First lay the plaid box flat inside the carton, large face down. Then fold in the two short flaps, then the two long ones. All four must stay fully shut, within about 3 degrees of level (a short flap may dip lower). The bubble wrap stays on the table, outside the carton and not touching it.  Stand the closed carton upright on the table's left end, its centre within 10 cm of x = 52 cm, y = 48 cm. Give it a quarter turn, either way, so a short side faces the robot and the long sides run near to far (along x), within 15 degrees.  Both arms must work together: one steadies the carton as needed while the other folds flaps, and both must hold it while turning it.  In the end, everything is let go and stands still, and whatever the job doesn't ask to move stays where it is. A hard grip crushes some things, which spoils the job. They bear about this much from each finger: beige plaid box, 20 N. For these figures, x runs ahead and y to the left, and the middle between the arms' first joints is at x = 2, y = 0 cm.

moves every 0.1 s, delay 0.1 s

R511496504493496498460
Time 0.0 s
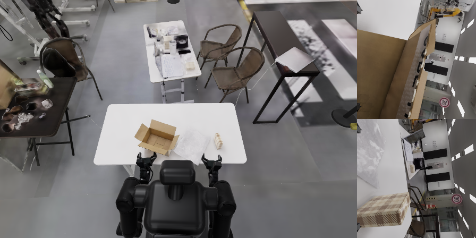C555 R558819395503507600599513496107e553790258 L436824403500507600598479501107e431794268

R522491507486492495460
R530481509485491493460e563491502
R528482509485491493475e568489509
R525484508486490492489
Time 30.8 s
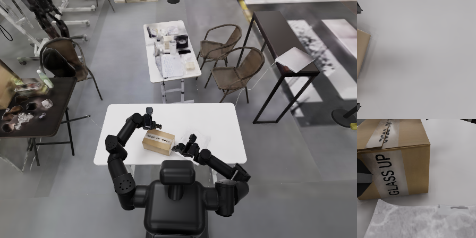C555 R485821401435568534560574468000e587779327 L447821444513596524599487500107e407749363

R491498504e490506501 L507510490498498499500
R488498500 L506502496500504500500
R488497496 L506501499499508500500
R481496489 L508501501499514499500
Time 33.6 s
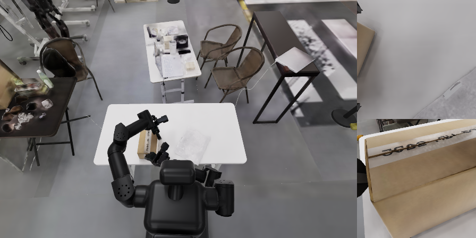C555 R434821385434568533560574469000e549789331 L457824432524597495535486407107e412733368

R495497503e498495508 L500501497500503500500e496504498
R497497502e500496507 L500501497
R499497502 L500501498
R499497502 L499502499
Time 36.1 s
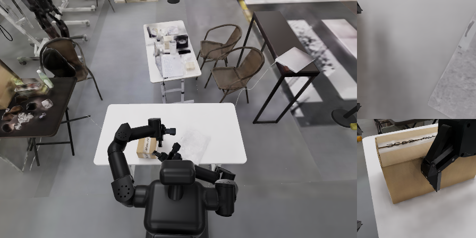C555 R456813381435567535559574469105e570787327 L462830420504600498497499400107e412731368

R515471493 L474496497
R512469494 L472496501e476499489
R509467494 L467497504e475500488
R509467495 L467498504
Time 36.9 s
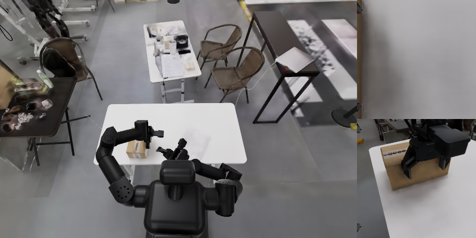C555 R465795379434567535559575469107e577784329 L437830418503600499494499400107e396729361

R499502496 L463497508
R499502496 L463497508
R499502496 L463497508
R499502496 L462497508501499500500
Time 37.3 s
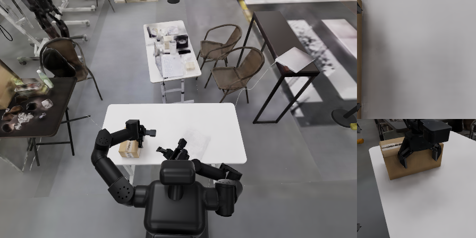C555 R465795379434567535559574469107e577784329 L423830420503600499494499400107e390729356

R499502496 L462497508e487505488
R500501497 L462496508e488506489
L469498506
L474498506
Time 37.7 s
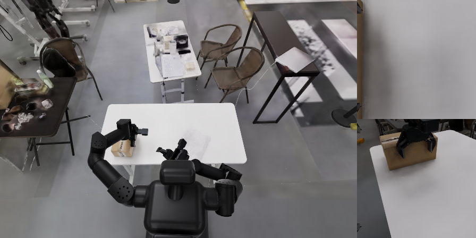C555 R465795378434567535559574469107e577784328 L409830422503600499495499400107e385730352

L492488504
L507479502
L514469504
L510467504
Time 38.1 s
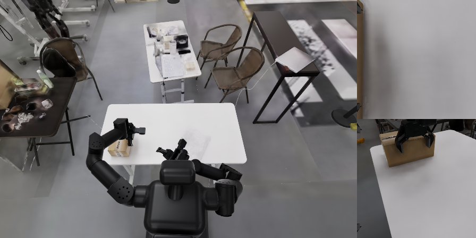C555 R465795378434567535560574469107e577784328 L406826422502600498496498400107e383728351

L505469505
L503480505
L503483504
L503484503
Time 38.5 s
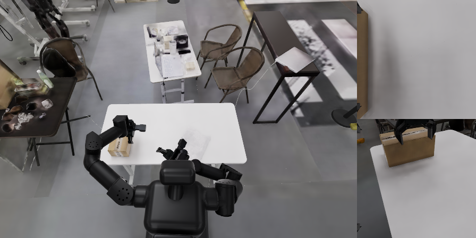C555 R465795378434567534560574469107e578784328 L408816422503600498496499400107e382724349

L503483504
L503486504
L502487503
L502488503
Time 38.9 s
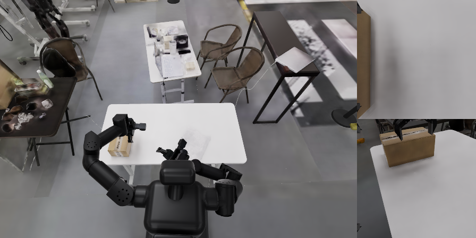C555 R465795378434567534560574469107e578784328 L409812422503600499496499400107e381723349

L502488503
L502489503
L502490504
L502492504
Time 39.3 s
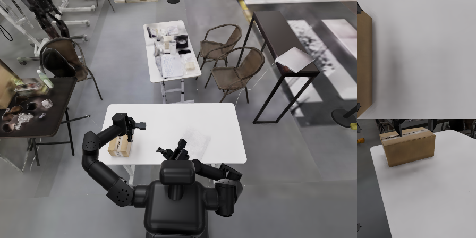C555 R465795378434567534560574469107e578784328 L409810422503600499496499400107e381722348

L501494503e498503498
L501496503e498503498
L502498502
L501498502
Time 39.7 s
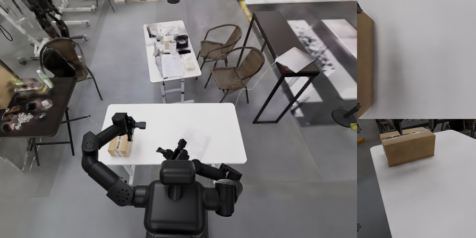C555 R465795378434567534560574469107e578784328 L409808422503600499496499400107e381722348

L501497502
L501497502
L501497502
L501497503
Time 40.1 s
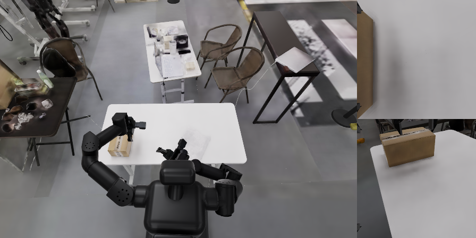C555 R465795378434567534560574469107e578784328 L409808422503600499495499400107e381722348

L501497503
L501498502
L501498502
L501498502
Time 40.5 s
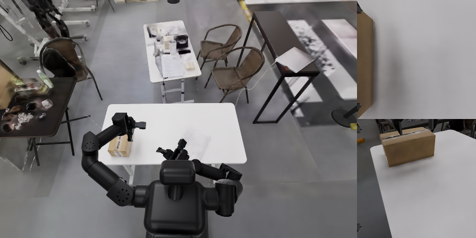C555 R465795378434567534560574469107e578784328 L409808422503600499495499400107e381722348

L501498502
L501498502
L501498502
hold
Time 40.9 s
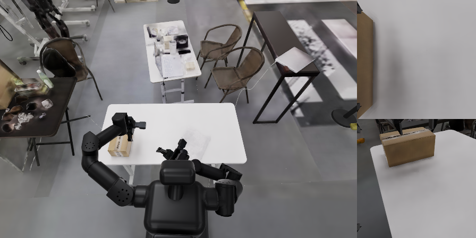C555 R465795378434567534560574469107e578784328 L409808423503600499495500400107e381722348

done
